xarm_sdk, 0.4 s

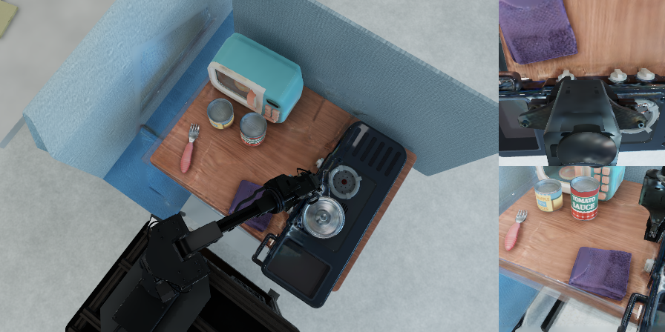R 320 -136 87, 3 0 -100, 100 2 3, 26. Camera 181 -106 911, 16 12 -98, 58 -81 0
arm.set_servo_cartesian([320.4, -135.7, 87.1, 178.5, 0.2, 90.9])
arm.set_gripper_position(431)

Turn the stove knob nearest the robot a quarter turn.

arm.set_servo_cartesian([320.2, -122.1, 53.3, 180.0, -0.1, 91.4])
arm.set_gripper_position(427)
